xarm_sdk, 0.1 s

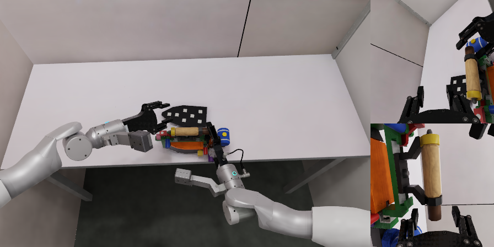R 501 -73 143, 95 27 -18, 19 -1 98, 58. L 523 54 225, 50 -82 -27, -66 -16 -73, 39. Camera 147 -7 867, 47 1 -88, 0 -100 -1
right.set_servo_cartesian([500.6, -73.1, 142.9, 100.2, -3.2, 105.1])
right.set_gripper_position(683)
left.set_servo_cartesian([523.2, 53.9, 225.1, -110.0, -38.7, -135.9])
left.set_gripper_position(460)

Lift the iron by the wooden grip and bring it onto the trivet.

right.set_servo_cartesian([492.5, -74.7, 144.0, 100.2, -3.3, 105.2])
right.set_gripper_position(686)
left.set_servo_cartesian([523.3, 53.9, 225.2, -110.0, -38.7, -135.9])
left.set_gripper_position(473)
